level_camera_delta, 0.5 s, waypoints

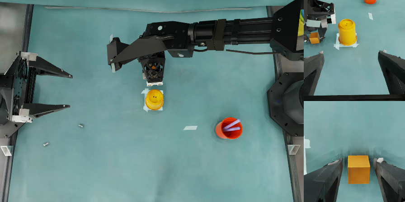R 6 645 248, 0 100 1, -10 -1 99, 35. L -202 478 129, 94 35 -1, -1 1 -100, 66. Camera 668, 1 98 21, 100 -1 0

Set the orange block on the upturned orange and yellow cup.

R500478497500500500477 L500500500500500500501
